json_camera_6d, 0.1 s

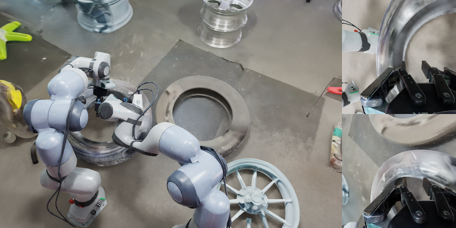R -207 -16 1260, 15 -1 99, 5 100 0, 40. L -414 -1 1332, -17 93 33, -15 -36 92, 40. Camera 1337, 0 -53 -85
{"right": {"position": [-0.207, -0.016, 1.260], "rotation": [0.987, -0.050, -0.154, 0.051, 0.999, 0.004], "gripper": 0.040}, "left": {"position": [-0.414, -0.001, 1.332], "rotation": [-0.974, -0.103, -0.203, -0.155, -0.355, 0.922], "gripper": 0.040}}

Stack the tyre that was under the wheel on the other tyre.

{"right": {"position": [-0.269, -0.051, 1.339], "rotation": [0.981, -0.100, -0.167, 0.110, 0.993, 0.050], "gripper": 0.040}, "left": {"position": [-0.475, -0.002, 1.336], "rotation": [-0.974, -0.101, -0.204, -0.162, -0.319, 0.934], "gripper": 0.040}}
